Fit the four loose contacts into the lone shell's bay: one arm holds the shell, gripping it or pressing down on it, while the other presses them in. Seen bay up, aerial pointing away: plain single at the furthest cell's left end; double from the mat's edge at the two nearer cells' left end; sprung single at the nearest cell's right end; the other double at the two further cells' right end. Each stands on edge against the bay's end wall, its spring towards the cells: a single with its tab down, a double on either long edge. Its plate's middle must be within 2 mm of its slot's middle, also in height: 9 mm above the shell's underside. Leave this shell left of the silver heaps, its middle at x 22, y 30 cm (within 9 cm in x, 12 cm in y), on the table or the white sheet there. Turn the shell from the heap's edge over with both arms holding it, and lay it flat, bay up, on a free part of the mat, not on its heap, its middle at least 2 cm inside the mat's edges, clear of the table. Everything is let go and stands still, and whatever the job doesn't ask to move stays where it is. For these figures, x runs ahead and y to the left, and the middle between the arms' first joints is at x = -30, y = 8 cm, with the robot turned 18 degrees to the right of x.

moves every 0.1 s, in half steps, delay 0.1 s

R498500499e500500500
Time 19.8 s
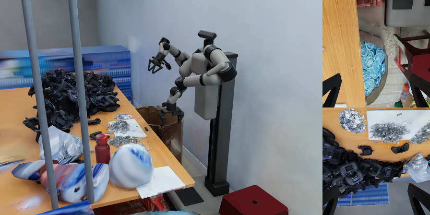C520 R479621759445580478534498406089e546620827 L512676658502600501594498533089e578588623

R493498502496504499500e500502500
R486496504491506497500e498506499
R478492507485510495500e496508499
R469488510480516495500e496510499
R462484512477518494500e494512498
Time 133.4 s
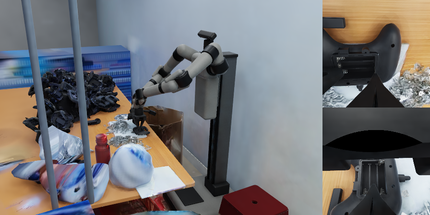C520 R461698701528554420406499466000e504628796 L463697691503600491534491406000e526605654

L500508500
L501512496
L500508500
L504506501
L504504506
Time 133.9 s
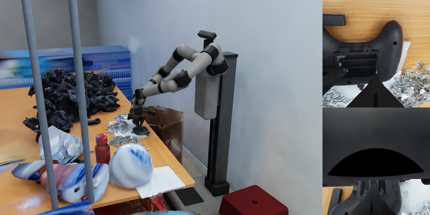C520 R461698701528554420406499466000e504628796 L462698691502599490534489407000e525605656

L504504506
L502504505
L502504505
L502502505
L501502504
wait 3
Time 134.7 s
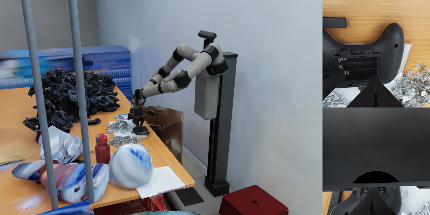C520 R461698701528554420406499466000e504628796 L462698692503599490534490407000e525605656

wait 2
L501504498
L503508497
L503506497
L501504496
L499502496
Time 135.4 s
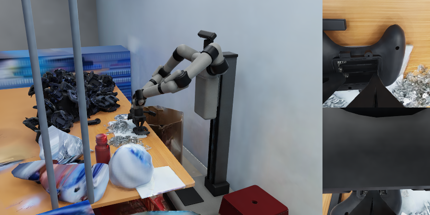C520 R461698701528554420406499466000e504628796 L463699692503599490534490406000e525606656

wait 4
L501502498
L501506498
L501510498
L501510498
L500510500
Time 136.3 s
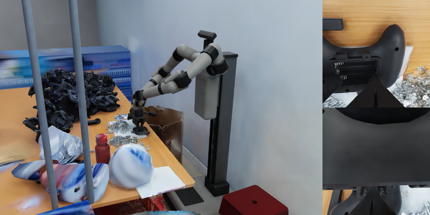C520 R461698701528554420406499466000e504628796 L463700691503599490534490406000e525606656

L500508500
L500504500
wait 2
L498488499
L498474499
R501482498 L500464500502498501514
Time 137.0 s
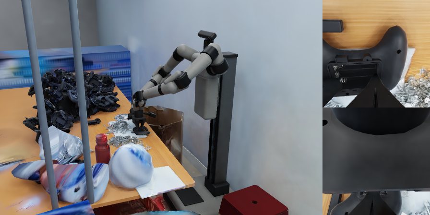C520 R461699701528554420406499466000e504628796 L463701692503599491534490406000e526606656

R501464498 L497460497505498504505
R497456508502492505500 L499466491518498509505
R486450510500486513500 L501470492531498513500
R487458508501476520500 L503472484536496513506
R492470504503468522500 L502468484535498515505
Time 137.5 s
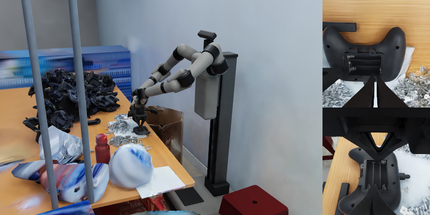C520 R462695704531558424408498460000e503624798 L464694693497600507534508406003e530603649

R492472499502464524500 L504470489535498515506
R489472496502466524500 L505472491536498513505
R492470493502466524500 L508476490536498513506
R491472495502464524500 L508476490538498513500
R491474497502464524500 L507476492538500513506
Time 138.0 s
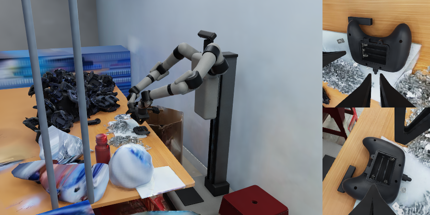C520 R461693708540568439426485434000e500622795 L465687691485591539531542415011e539603639

R489474494502466524500 L508476490536498513500
R491474495502466524500 L508474494536498513506
R491474495502464524500 L508474494536500513500
R491476497502464524500 L504484495521500507500
R489476494500464523500 L501494496506500502500
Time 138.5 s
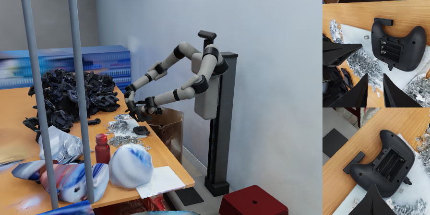C520 R461692710542579456453477415000e498621790 L466681690475572565525569432019e546606633

R491478497503466522514 L498494499
R491480497503466522506 L496494499
R491480497502464524507 L496494499
R489480496502464524500 L496494499
R491482497502464524506 L498496499
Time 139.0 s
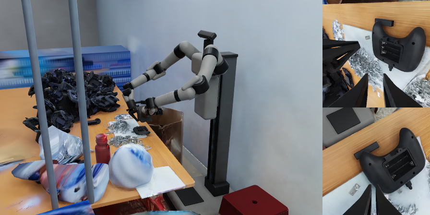C520 R460692713537589473485476404006e495620786 L466681689475571566524570433019e547607633

R491482497502466524505
R491484497502466524508
R491482495502464524506
R491480490500464523508
R491480490500464523506
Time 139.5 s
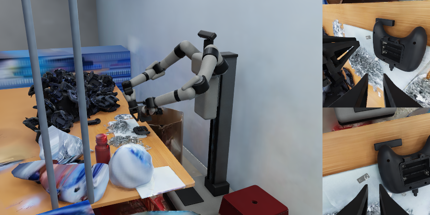C520 R458693717525596488518483403015e494619784 L466680690475571566524570433019e547607633

R492484493501464522508
R492484493501464522506
R493486491501464522508
R496488492501464522506
R503502492500468517507
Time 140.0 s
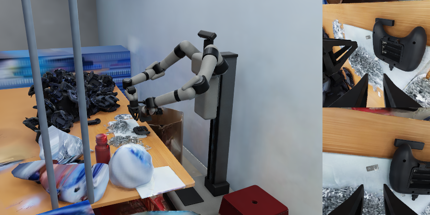C520 R455693719508600499549495413026e494620782 L466680690475571566524570433019e547607633

R503510492499474515505e503510499
R503514491497486508500e501502496
R504506489497494501500
R496502492
R500500489
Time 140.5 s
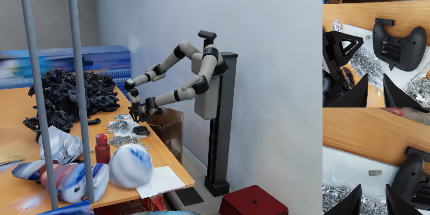C520 R456697720500600501561501420031e495623782 L466680690475571566524570433019e547607633

R503500486
R503500486
R500498487e495486496
R500498487e493482495
R495492490
